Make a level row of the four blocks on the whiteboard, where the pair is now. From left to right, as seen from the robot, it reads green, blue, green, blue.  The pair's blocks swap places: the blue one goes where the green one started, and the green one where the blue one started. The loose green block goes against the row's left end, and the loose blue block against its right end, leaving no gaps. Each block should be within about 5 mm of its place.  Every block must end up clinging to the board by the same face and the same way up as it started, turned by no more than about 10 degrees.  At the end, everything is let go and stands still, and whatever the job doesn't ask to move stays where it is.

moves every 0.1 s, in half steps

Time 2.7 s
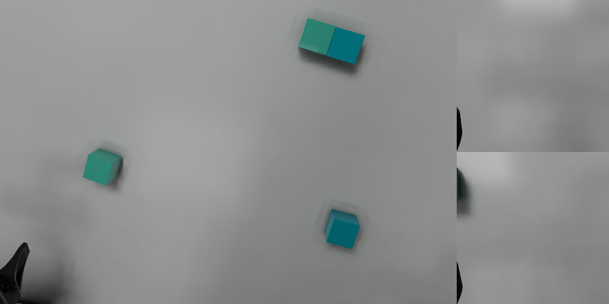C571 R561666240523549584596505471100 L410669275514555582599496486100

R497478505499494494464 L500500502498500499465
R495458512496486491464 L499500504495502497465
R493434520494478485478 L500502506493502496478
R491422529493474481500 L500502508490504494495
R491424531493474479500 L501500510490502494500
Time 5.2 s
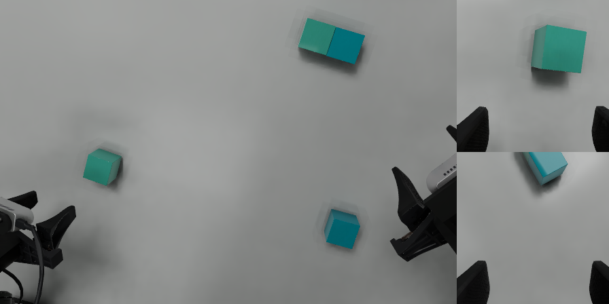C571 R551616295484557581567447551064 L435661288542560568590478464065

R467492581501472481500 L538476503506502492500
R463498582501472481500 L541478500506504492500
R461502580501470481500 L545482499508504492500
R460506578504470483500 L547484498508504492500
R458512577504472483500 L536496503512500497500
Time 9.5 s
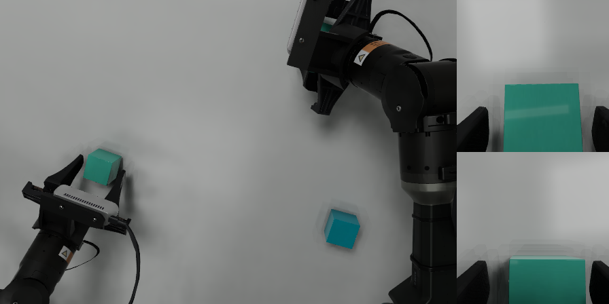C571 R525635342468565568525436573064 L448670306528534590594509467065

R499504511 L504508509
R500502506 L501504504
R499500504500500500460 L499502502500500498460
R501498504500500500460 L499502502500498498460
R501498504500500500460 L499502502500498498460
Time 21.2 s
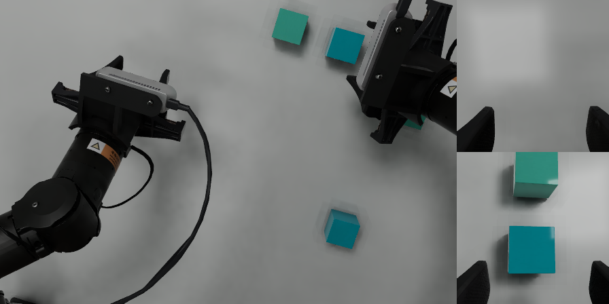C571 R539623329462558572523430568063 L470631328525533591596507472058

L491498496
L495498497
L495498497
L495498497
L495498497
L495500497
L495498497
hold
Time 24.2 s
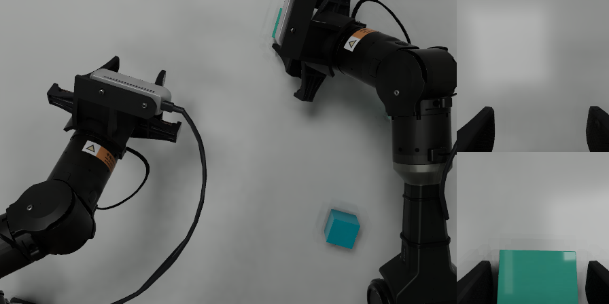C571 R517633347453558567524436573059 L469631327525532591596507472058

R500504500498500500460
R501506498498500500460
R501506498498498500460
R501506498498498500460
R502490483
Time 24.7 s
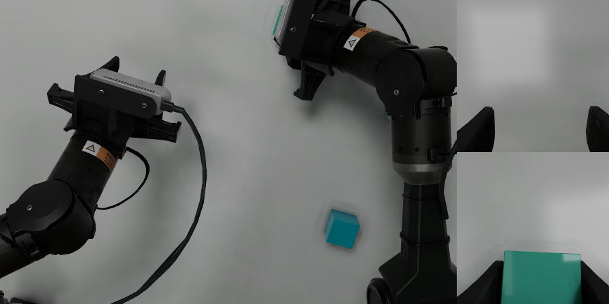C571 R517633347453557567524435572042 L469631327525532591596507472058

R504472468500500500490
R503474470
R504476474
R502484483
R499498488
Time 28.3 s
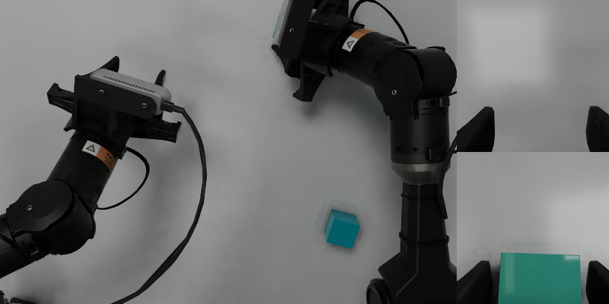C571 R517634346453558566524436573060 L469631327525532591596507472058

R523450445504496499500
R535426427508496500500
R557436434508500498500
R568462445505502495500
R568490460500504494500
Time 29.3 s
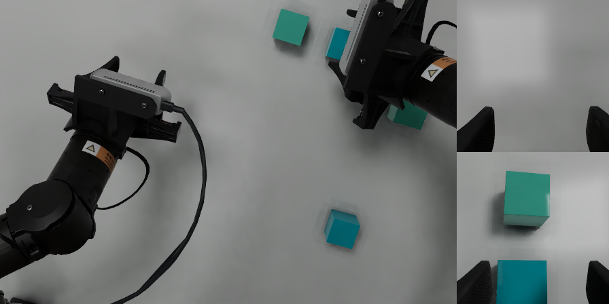C571 R534622333458556571523431568060 L469631327525532591596507472058

R521504478
R518502481500500498500
R518500483
R519500485
R517498487500500498500
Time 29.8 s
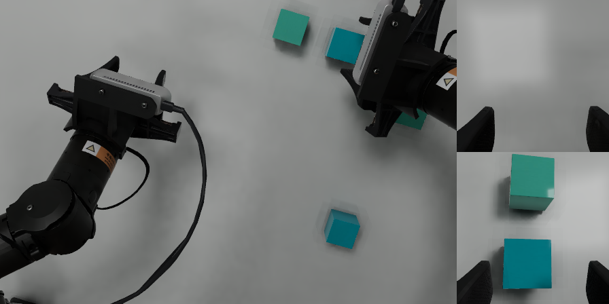C571 R538623331459556572523430568060 L469631327525532591596507472058

R512500489
R505500488
R503500489
R503500489
R501502489
R501502489
R501502489
R501502489
R502504491
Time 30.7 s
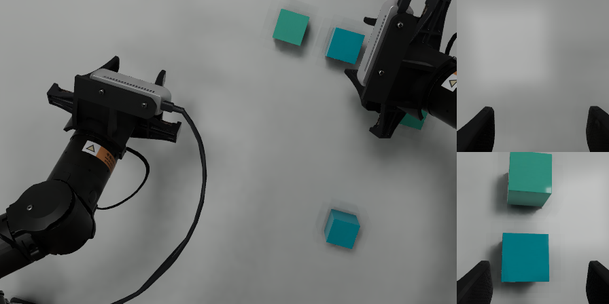C571 R538622330459556572523430567060 L469631327525532591596507472058

R502504491
R500504494
R499504494
R499502496
R499502496
R499502496
R499502496
R499502496
R499502496
R499502496
R499502496
R499502496
R494518510492502502500
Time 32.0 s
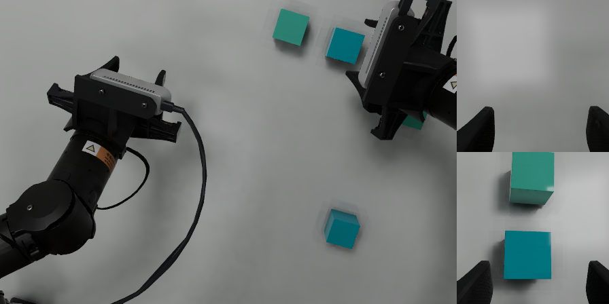C571 R539622330459557572522430568060 L469631327525532591596507472058

R489536523486504502500
R489550536484504502500
R487564547482504503500
R487560545486502502500
R488550540492500500500
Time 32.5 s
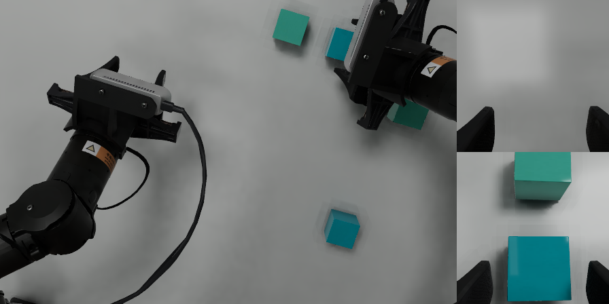C571 R537632336460562567525437574060 L469631327525532591596507472058

R491534529
R493520522
R496508517
R497504513
R497502511502502500460
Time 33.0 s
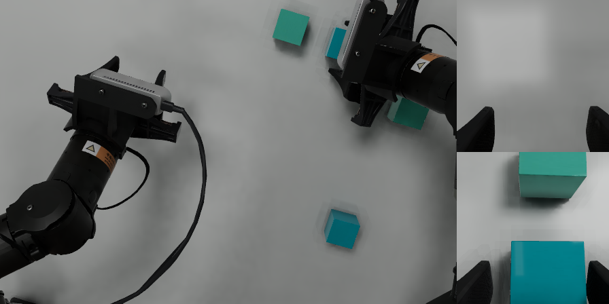C571 R537635338459564566525439575053 L469631327525532591596507472058

R497502511502502500460
R497502511502502500460
R496502509502500500460
R496502509502500500460
R499502511502502500460
R492482500506502499490
R487462491510502498490
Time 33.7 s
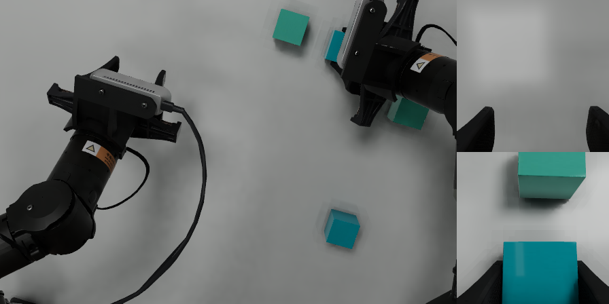C571 R536635338460564566525439575041 L469631327525532591596507472058

R477462498508502498490
R472464503508502498490
R471470507506502499490
R476490510
R480504511
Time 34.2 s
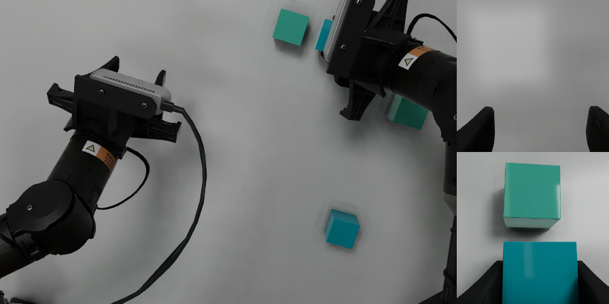C571 R531628338461561569524435572041 L469631327525532591596507472058

R481510513
R481506513
R481504513
R486504510
R493506506
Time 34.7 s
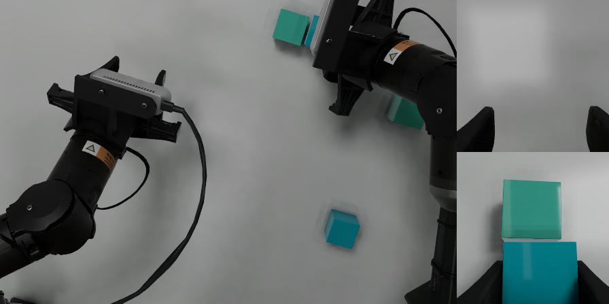C571 R528629340461561569524435572041 L469631327525532591596507472058

R497506505
R497506505
R497506505
R497506505
R497506505
R497506505
R497506505
R497504505
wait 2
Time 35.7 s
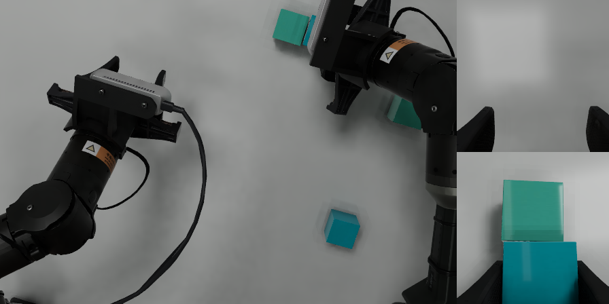C571 R528630340462562568524435572040 L469631327525532591596507472058

hold
hold
R500502502499500502490
R499506504497500505490
R500510508497498505490
R501512510498498507490
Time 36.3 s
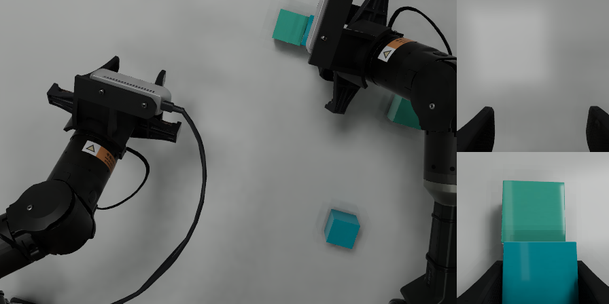C571 R528630341461562568525436573040 L469631327525532591596507472058

R500512508
R501510506
R503510505
R503508505500500502490
R503500505
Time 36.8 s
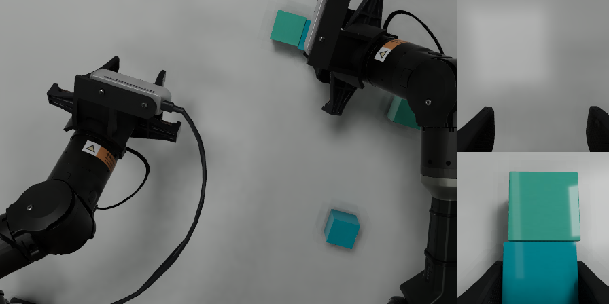C571 R527634341459564565525439575040 L469631327525532591596507472058

R503498505
R503498505
R503498503
R503498505502500501519
R503498505502502501519
R505498505502502501517
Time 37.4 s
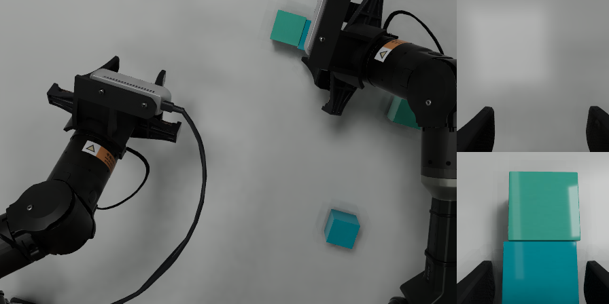C571 R527634341459564565525439575058 L469631327525532591596507472058

R505498505
R505498505
R505498505
R505498505
R510482491504502501500
R513466478508502500500
R525442452512502499505
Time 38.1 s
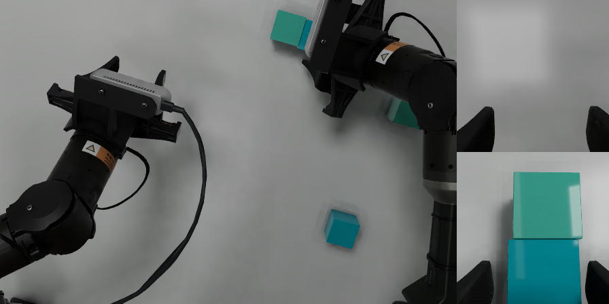C571 R527633339459564565525439575060 L469631327525532591596507472058

R534418433517502496505
R556438436515502494500
R571470447509502494500
R576500460503502495500
R577516462501502496500
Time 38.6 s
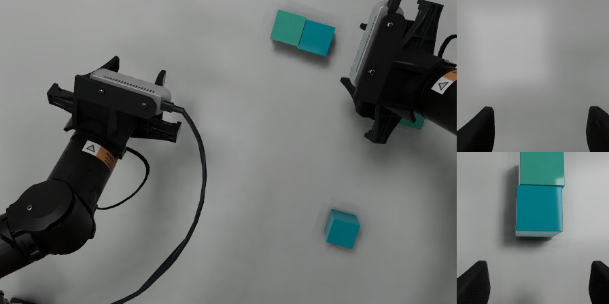C571 R539625328463562569524434571063 L469631327525532591596507472058

R573518456503500495500
R569514455505500495500
R566510452507502496500
R562510451507502496500
R554510455506504499500
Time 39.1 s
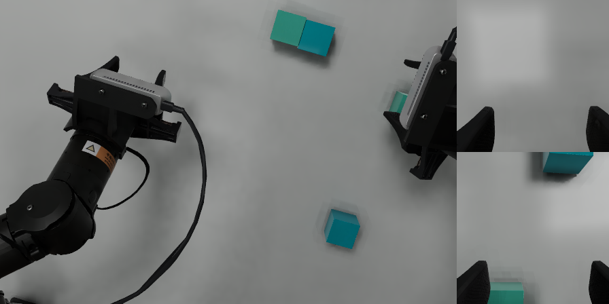C571 R552629319465563569522434571063 L469631327525532591596507472058

R540506465506502499500
R532504471506502499500
R526504473506502499500
R523504476506502500500
R517502479506504500500
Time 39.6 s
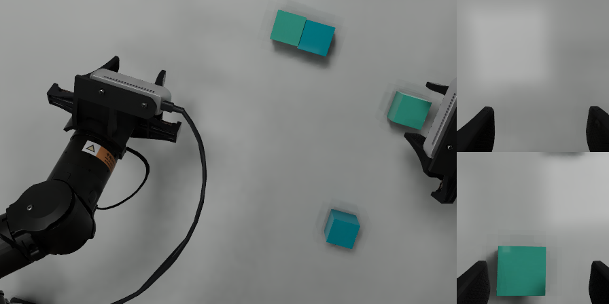C571 R559632312466562571522432570063 L469631327525532591596507472058

R516500483506504500500
R515500486506502499500
R515500488506502499500
R513500488
R512500489
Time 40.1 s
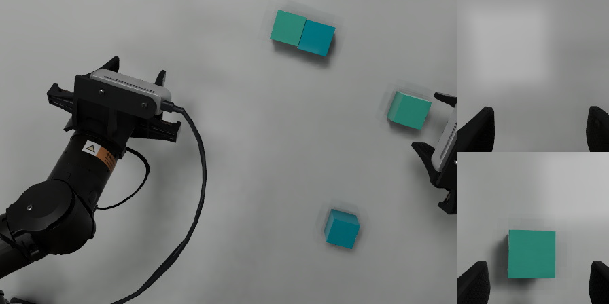C571 R562633310467562572522431569063 L469631327525532591596507472058

R508498492
R505496495
R503496497
R503496497
R503496497
R501496498
R501496498
R501496498
R501496498
R501496498
R501496498
hold
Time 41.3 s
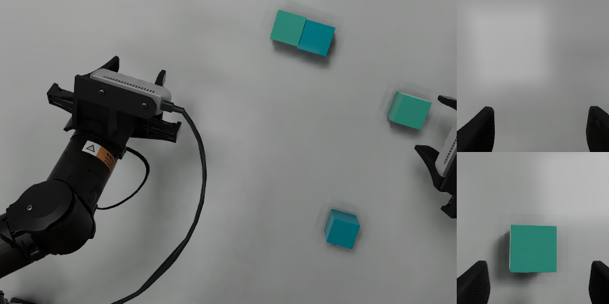C571 R563632308468561572522431568063 L469631327525532591596507472058

hold
hold
hold
hold
hold
R496518516493502504500
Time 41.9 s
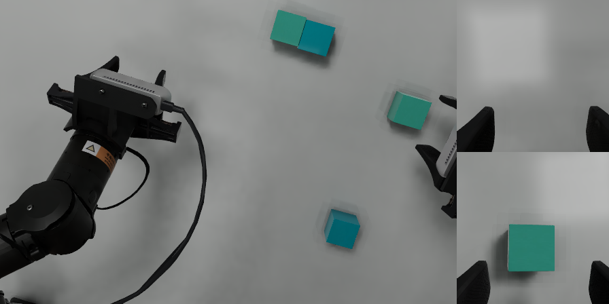C571 R563632309468560573523430568063 L469631327525532591596507472058

R490534532485500506500
R487552547483502506500
R487564555483500504500
R492558550488500503500
R495548545
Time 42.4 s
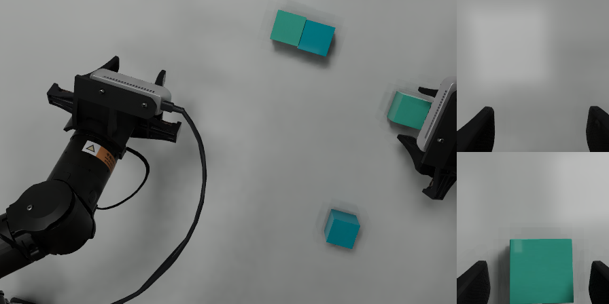C571 R561642316466565568526437573063 L469631327525532591596507472058

R496534534
R496526524
R495520514
R496518507
R495514505498498499460
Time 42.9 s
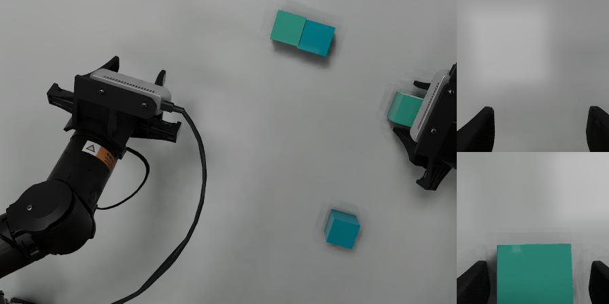C571 R561644320466565568526437573056 L469631327525532591596507472058

R495514505498498499460
R495512505498498499460
R495512505498498499460
R495512505498498499460
R495512505498498499460
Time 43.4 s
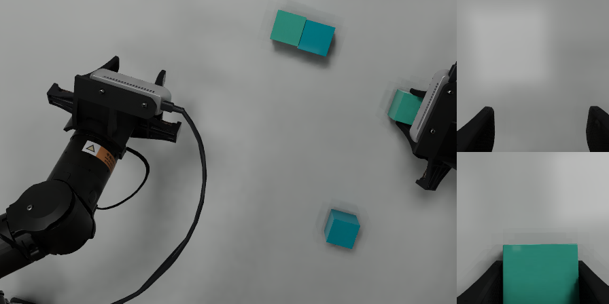C571 R561644320466565568526437573041 L469631327525532591596507472058

R494492491
R490472478
R459454486
R427436496
R410432513
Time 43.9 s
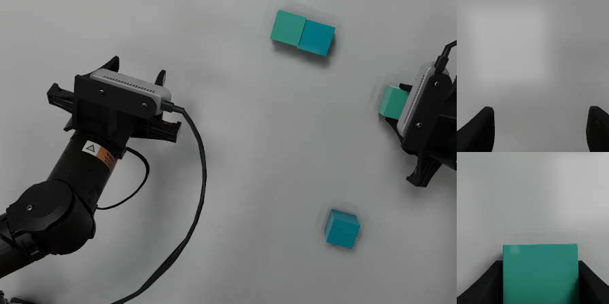C571 R554639320466566568525437573041 L469631327525532591596507472058

R417448521
R434470525
R454490522496502501490
R469496524
R480494526
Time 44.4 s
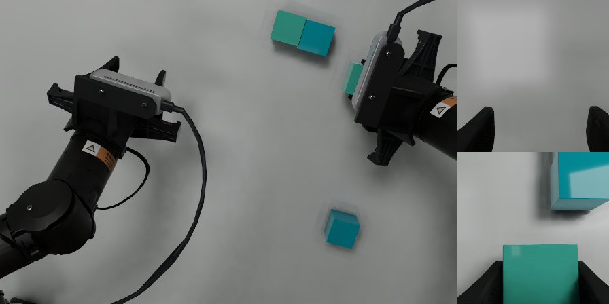C571 R541633325466565568524436573041 L469631327525532591596507472058

R486492526
R489496521
R492498517
R493498512
R493496512
